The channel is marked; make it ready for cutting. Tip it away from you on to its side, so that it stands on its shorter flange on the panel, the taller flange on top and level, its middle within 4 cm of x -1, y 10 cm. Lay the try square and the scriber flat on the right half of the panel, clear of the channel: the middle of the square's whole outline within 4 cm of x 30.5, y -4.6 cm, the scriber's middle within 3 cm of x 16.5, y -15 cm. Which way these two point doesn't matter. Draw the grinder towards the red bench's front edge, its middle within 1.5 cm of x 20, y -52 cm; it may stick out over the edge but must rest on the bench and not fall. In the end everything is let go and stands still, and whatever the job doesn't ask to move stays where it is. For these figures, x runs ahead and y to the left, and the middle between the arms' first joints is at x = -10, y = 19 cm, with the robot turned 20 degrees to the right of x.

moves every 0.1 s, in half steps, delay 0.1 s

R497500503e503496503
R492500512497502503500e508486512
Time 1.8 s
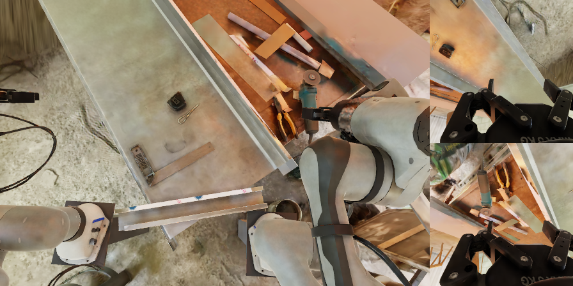C573 R577642316503588547400501504087e555596169 L367642328503588547400499509088e370597178

R482500525495506507500e517468528
R473500541492508510500e526452546
R462502553491512511500e530442559
R452506563490514512500e532436574
R439512572488514511500e531434591
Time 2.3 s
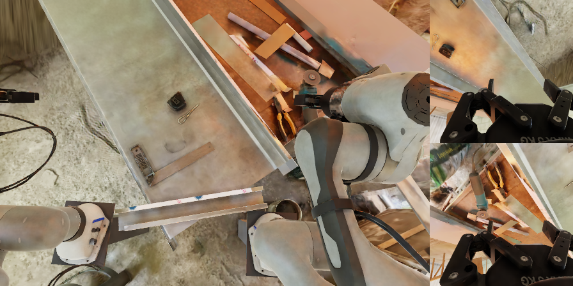C573 R571643324499591542401494512087e559588178 L367642328503588547400499509088e370597178

R427520577487516512500e528434605
R413528582484518512500e520438620
R400540586483520511500e511444634
R386552585484520509500e498454643
R375564579483520508500e483468645
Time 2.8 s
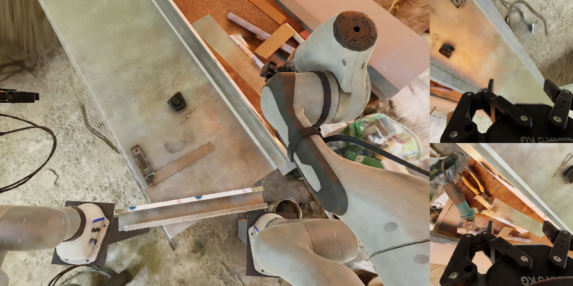C573 R549651344496596529405487529087e564574207 L367642328503588547400499509088e370597178

R365576569483522508500e471482646
R358586561483522505500e459496645
R353598550483520502500e447510638
R354606533484520501500e438522627
R359608518484520501500e433532613
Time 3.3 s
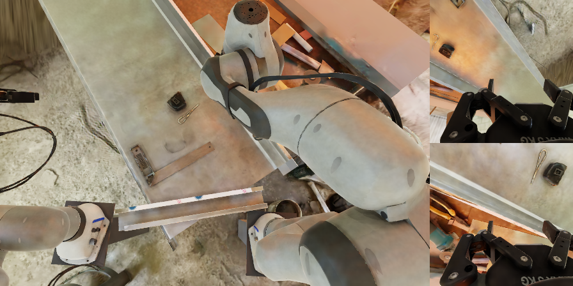C573 R512674359496599514413489549087e554571242 L367642328503588547400499509088e370597178

R368608504486518499500e431540596
R380604496489516497500e428544582
R394598488490516495500e433546566
R416588485492514497500e445542553
R433570486493510498500e454536539
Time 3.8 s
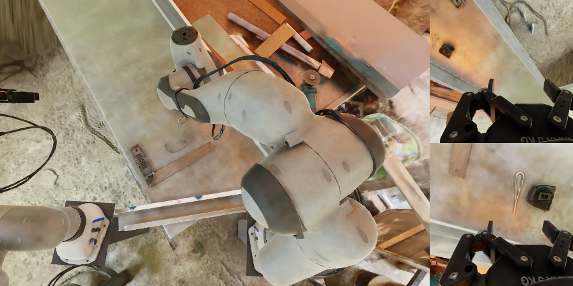C573 R480702357499600503422497562087e538581265 L367642328503588547400499509088e370597178

R451548488496508498500e466528525
R471528492e480516513
R490508498e493506504
hold
hold
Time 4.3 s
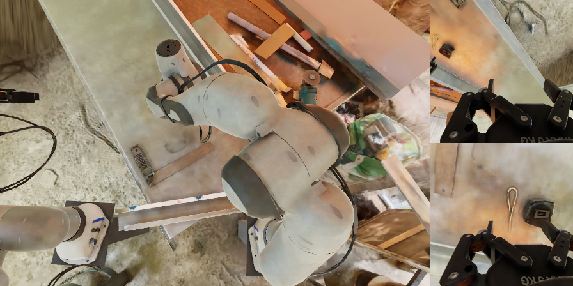C573 R472712354500600500425500566087e531587270 L367642328503588547400499509088e370597178

hold
hold
R501512501500502500460
R506526503500502500460
R508536506500504500460
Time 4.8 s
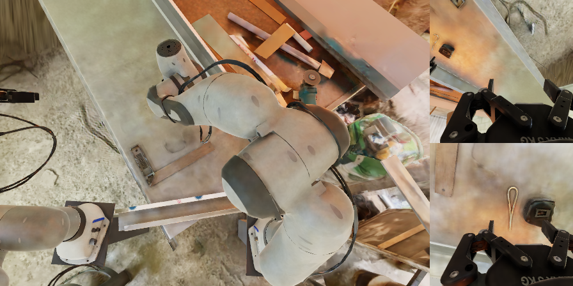C573 R472713354500600500425500567079e531587270 L367642328503588547400499509088e370597178

R508536509500504500460
R507532507500504500461
R505534506500504500471
R503544506500502500481
R501548504501502501491
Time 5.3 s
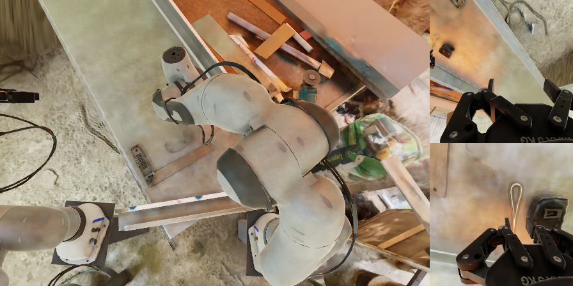C573 R474722356501600500427501569029e529590274 L367642328503588547400499509088e370597178

R500540503
R500532503
R499524501
R497522503
R497520503
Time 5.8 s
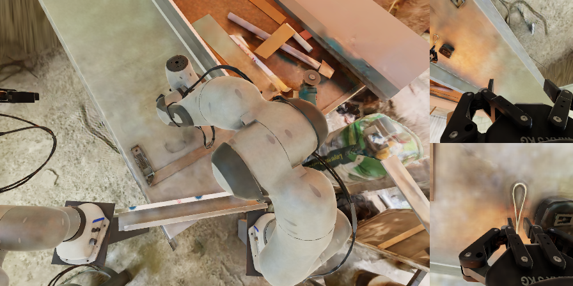C573 R475730356500600500428500569024e527594277 L367642328503588547400499509088e370597178

R499516501
R499512501
R499510501
R497510503
R497512503
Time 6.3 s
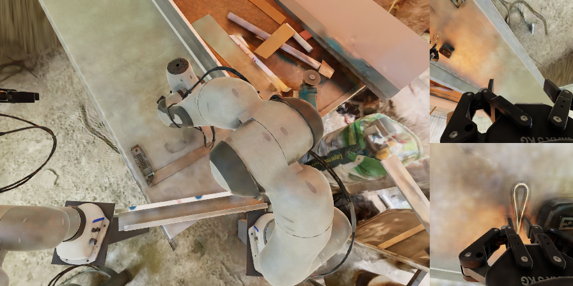C573 R475734356500600500428500569024e526596278 L367642328503588547400499509088e370597178

R497512503
R499508501
R499504501
R499504501
R499504501
R499504501
R499504501
R499504501
R499504501
R500504500
R500504500
R500502500499500501475
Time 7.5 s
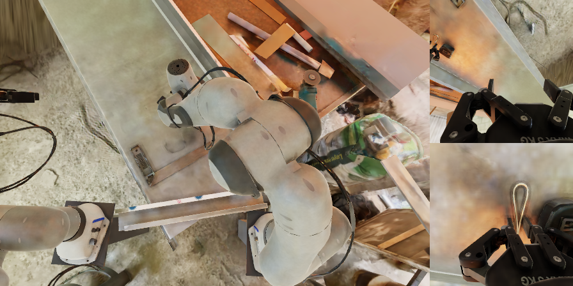C573 R474735356500600501428500569025e525596279 L367642328503588547400499509088e370597178

R500500500499500501475
R499500499500500500478
R499494496499498499488
R500494497499500499490
R501494499500500500490
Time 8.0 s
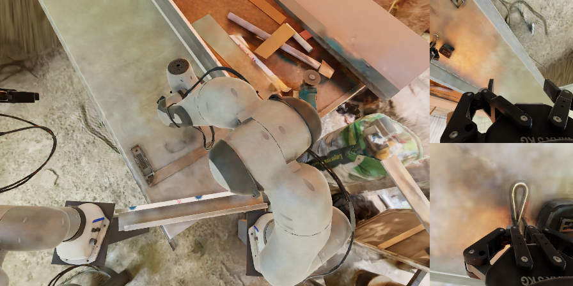C573 R474735356500600500428500569010e525596279 L367642328503588547400499509088e370597178

R503496500500500500490
R501496499
R501496499
R501496499
R501496499
R501496499
R501496499
hold
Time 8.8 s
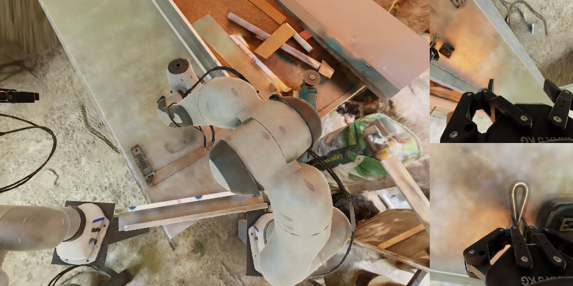C573 R475734356500600500428500569010e526595278 L367642328503588547400499509088e370597178

hold
R516470491500492500490
R532440482500486500490
R557430467500478500490
R565446462500472500490
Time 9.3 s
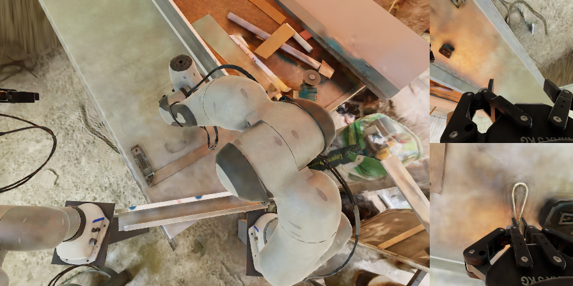C573 R481724353500600500421500561010e531590274 L367642328503588547400499509088e370597178

R564474463500470500490
R557480470501468501490
R552490471501466501490
R551498473501464501490
R549502474500464500490
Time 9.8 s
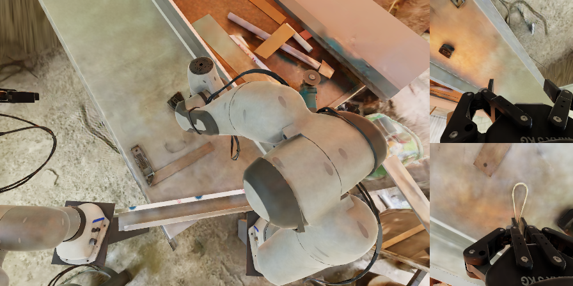C573 R495720345500600499407500537010e540581265 L367642328503588547400499509088e370597178

R549500474500464500490
R549500474503462500490
R551502473501462501490
R551506470501464501490
R551504473501464501490
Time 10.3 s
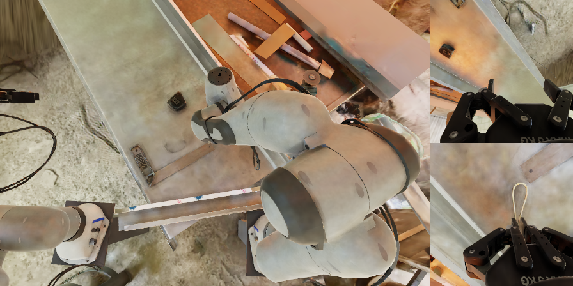C573 R508720338500600499400500502010e546577260 L367642328503588547400499509088e370597178

R552508471501464501490
R554510470500464500490
R555516471500466500490
R554518473501468501490
R532512484501482501490
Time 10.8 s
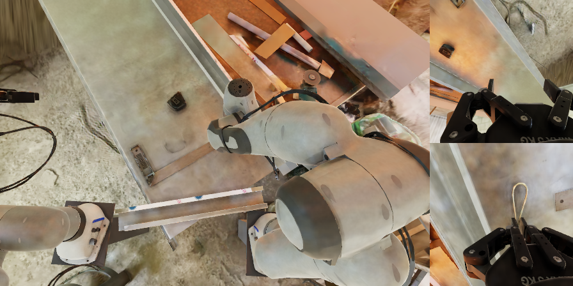C573 R522723330500600499405500469010e550574255 L367642328503588547400499509088e370597178

R527512489501486501490
R525514486500482500490
R533518483500484500490
R520510492501490501490
R506512500
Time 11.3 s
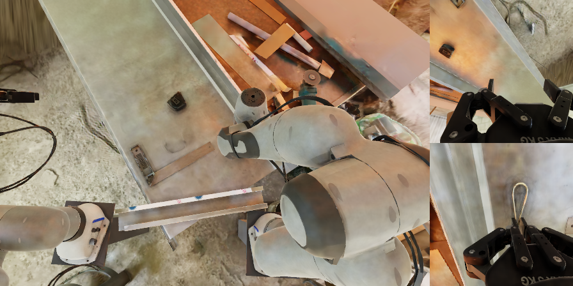C573 R530727325500600499411500455010e552574255 L367642328503588547400499509088e370597178

R501518501
R501524501
R503520503
R501514504
R501514504
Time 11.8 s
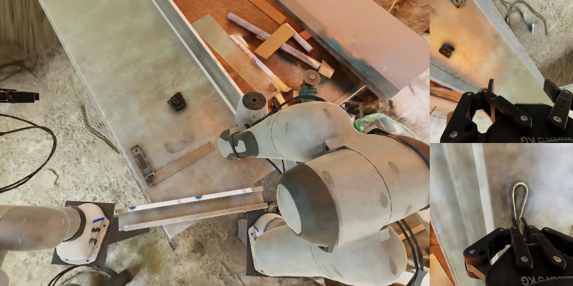C573 R530731325500600499411499454010e551575258 L367642328503588547400499509088e370597178

R500512503
R500510503
R501508504
R501506504
R501506504
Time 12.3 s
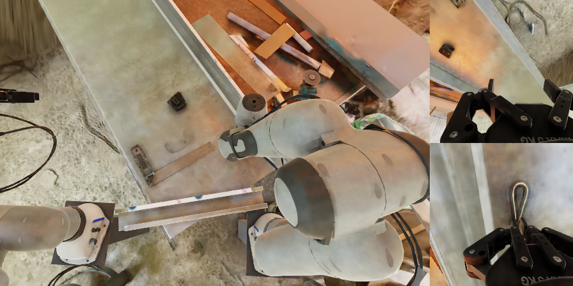C573 R530733325499600499411499454010e551576260 L367642328503588547400499509088e370597178

hold
hold
hold
hold
hold
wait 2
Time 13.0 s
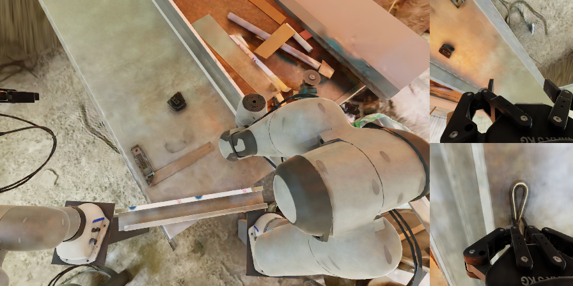C573 R531734325500600500411499454010e551577261 L367642328503588547400499509088e370597178

R500498500501498499516
R500498500500498500516
R499498499500500500516
R499496499500500500507
R499478499
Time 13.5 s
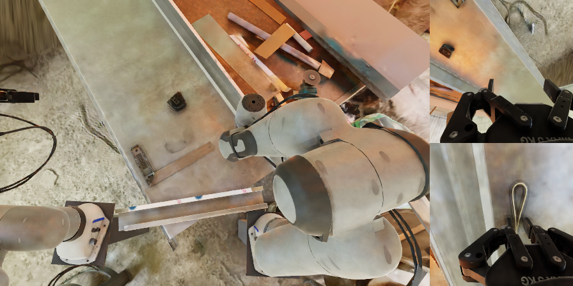C573 R531734325500600500412500453026e551576260 L367642328503588547400499509088e370597178

R500458497
R502428496
R500412494
R500404494
R500406494
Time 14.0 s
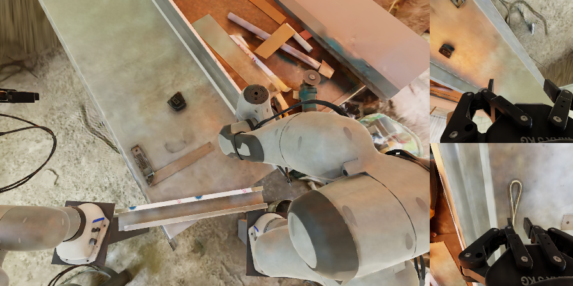C573 R531719326500600501411501453026e554572248 L367642328503588547400499509088e370597178

R500448494
R499486496
R499510496
R497504500
hold
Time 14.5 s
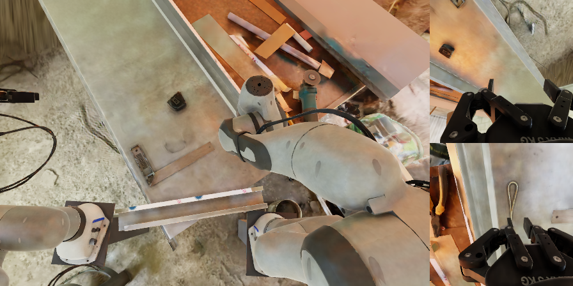C573 R531710325500600500411500453026e556570238 L367642328503588547400499509088e370597178

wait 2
R487498501e499500501
R450496508e492502515
R398496512e477506534
R347500513497498500500e461510552
R312502501e445516558
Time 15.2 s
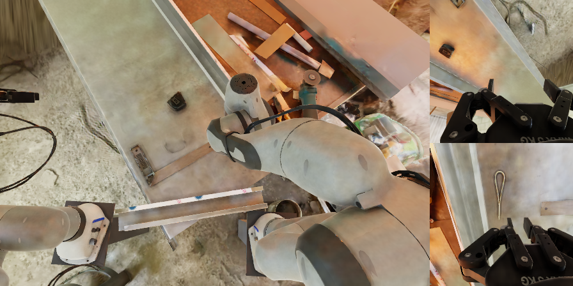C573 R516709327500600501412500453026e553571241 L367642328503588547400499509088e370597178

R286504479499498501500e431522555
R272508449500496500500e417526540
R270514420e403532524
R274518398500498497500e395538512
R300520385e401538498
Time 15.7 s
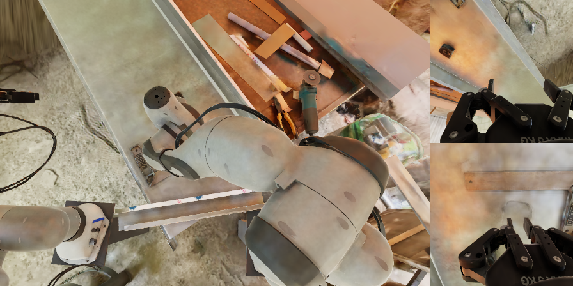C573 R459711313499600500414499449026e535577251 L367642328503588547400499509088e370597178

R353518396500498497500e423534489
R398512415e445524485
R439508445e465516488
R481504485e486506497
R502500509
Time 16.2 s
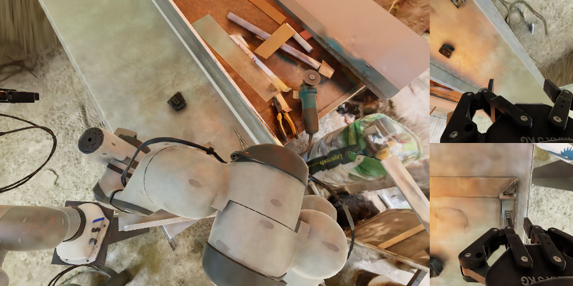C573 R428714290500600500414500448026e518584248 L367642328503588547400499509088e370597178

R504500504
hold
hold
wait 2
R506526500500500500540
R508552500500500500540
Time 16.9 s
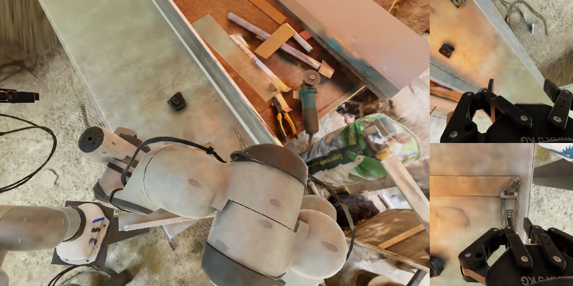C573 R428715291500600500414500448027e518584249 L367642328503588547400499509088e370597178

R504544502500500500538
R500538503501500501528
R501528501500500500518
R506540500500500500509
R500528503
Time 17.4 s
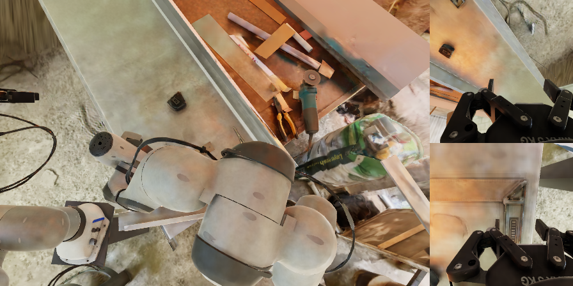C573 R430725290501600500414501449066e514587251 L367642328503588547400499509088e370597178

R497518503
R499516501
R500522500
R499520501
R499516501
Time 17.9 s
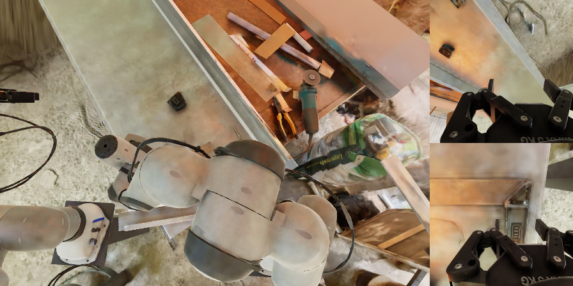C573 R431731291501600500414501449066e511590252 L367642328503588547400499509088e370597178

R497516503
R496518501
R496514501
R499506501
hold
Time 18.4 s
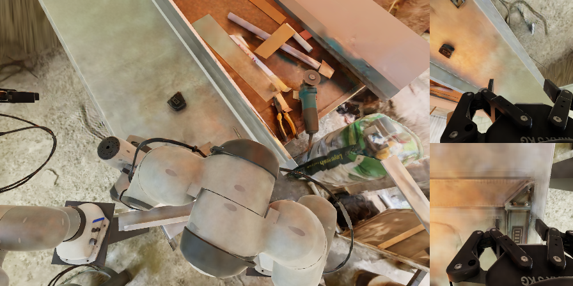C573 R430734291501600500414501449066e509591253 L367642328503588547400499509088e370597178

hold
hold
R499500501501500501460
R499500501501500501460
R500500500500500500460
R500500500500500500460
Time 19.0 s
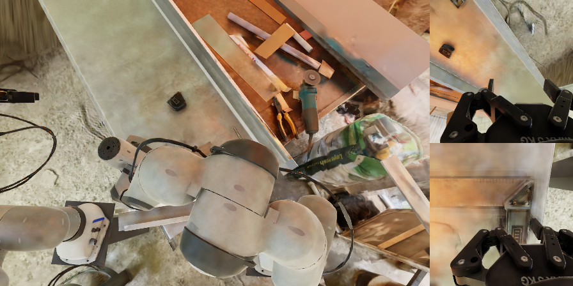C573 R430734291500600500414500449048e509591253 L367642328503588547400499509088e370597178

R500500500500500500460
R500500500500500500460
R500500500500500500460
R515470505500492500460
R532440511500486500490
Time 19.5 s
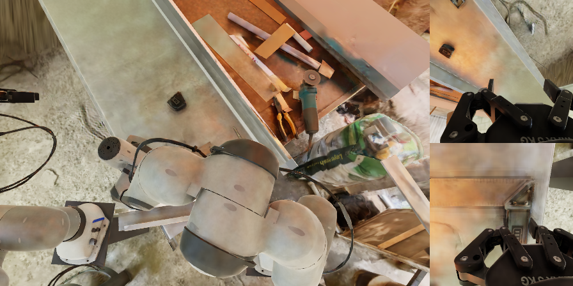C573 R430734291500600500415500448040e511590253 L367642328503588547400499509088e370597178

R560424518500476500490
R573436520499470499490
R571468519500468500490
R563482518500468500490
R559490517499466501490
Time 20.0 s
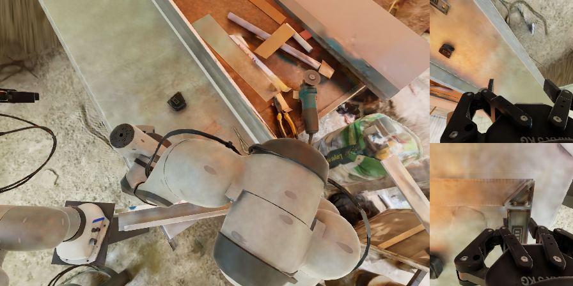C573 R446721296501600500430501428040e524581250 L367642328503588547400499509088e370597178

R560494518499464501490
R560496521500464503490
R560498518501464501490
R562498517500464500490
R561498520500462500490
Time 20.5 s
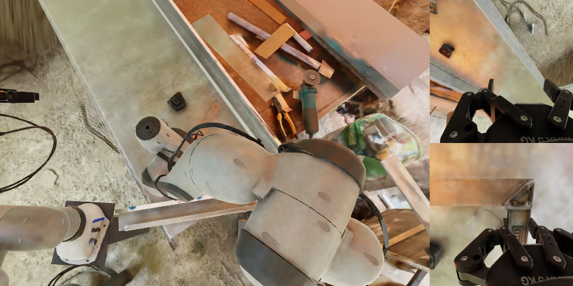C573 R462720301501600500458500409040e532577249 L367642328503588547400499509088e370597178

R561500523500464503490
R561500520500464503490
R563502518500464500490
R561500520500464500490
R561502523501466501490
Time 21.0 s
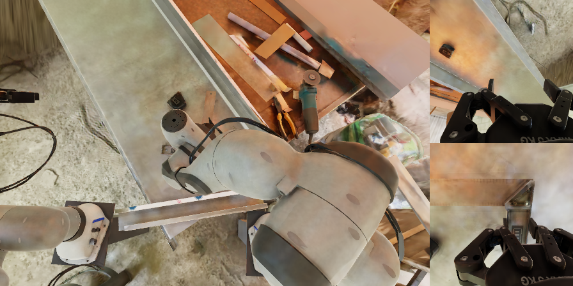C573 R478721306501600499491500400040e539575249 L367642328503588547400499509088e370597178

R564504523500468503490
R561508520500468503490
R559510520500470500490
R557514521501474501490
R557516521501474501490
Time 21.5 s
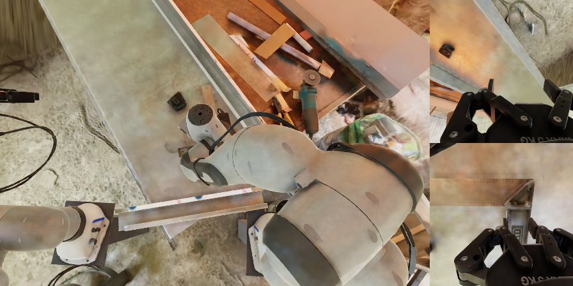C573 R495723311501600499521499402040e543574249 L367642328503588547400499509088e370597178

R535510514501484501490
R526512511500488500490
R524512511500484500490
R535516514500486500490
R524510511501492501490
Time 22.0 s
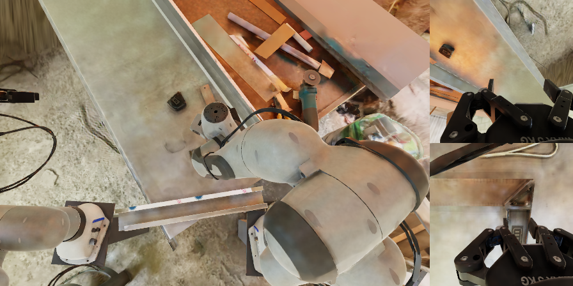C573 R505727314501600499536499407040e544574252 L367642328503588547400499509088e370597178

R504512504
R499516501
R499520501
R498516504
R498512504
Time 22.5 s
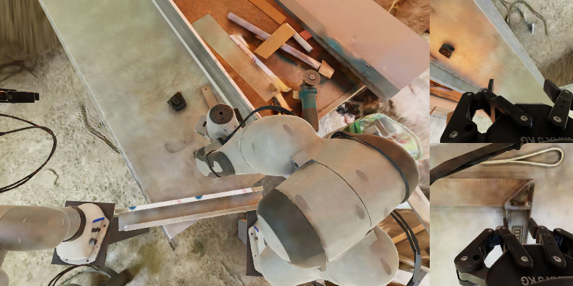C573 R507731315500600500539500408040e543576255 L367642328503588547400499509088e370597178

R498514504
R498510504
R497506503
R497506503
R497504503
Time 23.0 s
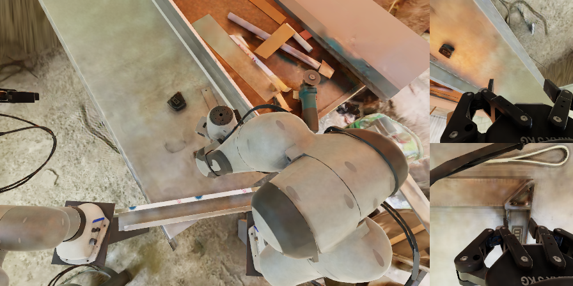C573 R507734315500600500539500408040e541577257 L367642328503588547400499509088e370597178

R498502504
hold
hold
R499500501500498500517
R499500501500498500517
